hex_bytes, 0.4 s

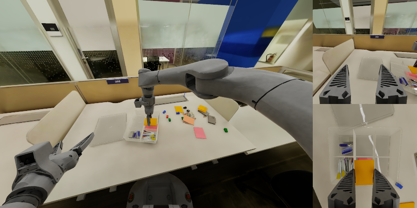R -53 541 467, 0 100 0, 9 0 100, 71. L -385 397 228, -33 39 86, 93 0 36, 119. Base. Camera 631, 0 62 78, 100 0 0

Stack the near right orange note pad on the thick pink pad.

7F17DB87F8177F980E7EE80080080080080080001E800800800
